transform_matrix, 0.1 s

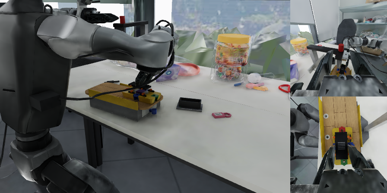R 254 -136 107, -4 53 -85, 100 7 0, 31. L 240 -30 302, 38 -93 1, -93 -38 2, 41. Camera -289 -607 359, 71 59 -38, 64 -77 0
right matrix: -0.055 0.998 -0.038 0.254 0.848 0.067 0.526 -0.136 0.528 -0.003 -0.849 0.107; gripper: 0.031
left matrix: 0.013 -0.925 0.379 0.240 0.014 -0.379 -0.925 -0.030 1.000 0.017 0.008 0.302; gripper: 0.041

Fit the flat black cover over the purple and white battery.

right matrix: -0.068 0.997 -0.036 0.258 0.848 0.077 0.525 -0.130 0.526 0.005 -0.851 0.107; gripper: 0.000
left matrix: 0.012 -0.925 0.379 0.240 0.015 -0.379 -0.925 -0.030 1.000 0.016 0.009 0.302; gripper: 0.042
